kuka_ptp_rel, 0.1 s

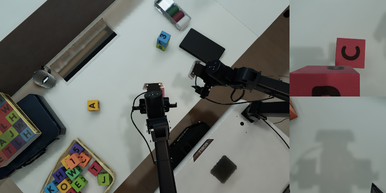R joints 20 74 62 -46 1 -1, 310 -193 148, 47 17 -87, 35 -94 1, 75. L joints -37 108 106 -57 1 5, 381 17 190, 36 -33 -87, -66 -75 1, 44. Camera 321 131 1059, 11 -11 -99, -71 -70 0

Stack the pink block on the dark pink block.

R: PTP_REL {A1 -0.97, A2 -1.17, A3 -0.75, A4 -0.40, A5 0.08, A6 -0.10}
R: GRIP(76.0)
L: PTP_REL {A1 -0.78, A2 0.45, A3 -0.32, A4 0.59, A5 -0.04, A6 -0.08}
L: GRIP(0.0)
